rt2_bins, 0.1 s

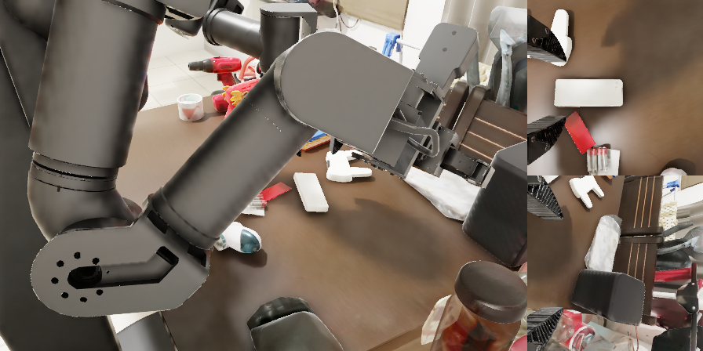R 374 -329 273, 78 23 -58, 26 -96 -3, 105. L 397 -6 118, 0 0 -100, -92 39 0, 72. Camera -109 -639 598, 41 71 -56, 86 -50 -1

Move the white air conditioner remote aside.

0 128 128 128 128 128 128 0 127 127 129 128 128 128 80
